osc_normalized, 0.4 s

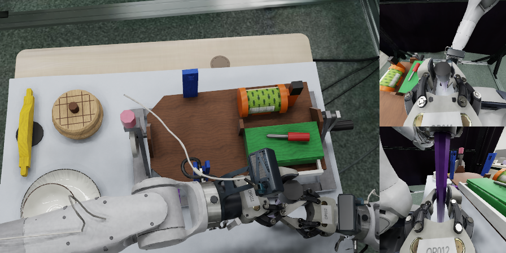R 293 -126 141, 18 96 20, 98 -19 0, 24. L 298 -134 271, 13 -98 -17, -99 -13 1, 39. Camera 129 62 1014, 37 -3 -93, -7 -100 0

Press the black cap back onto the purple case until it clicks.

[-0.002, -0.002, -0.006, 0.000, 0.000, 0.000, 1.00, -0.002, 0.001, -0.001, -0.007, 0.001, -0.002, 0.17]
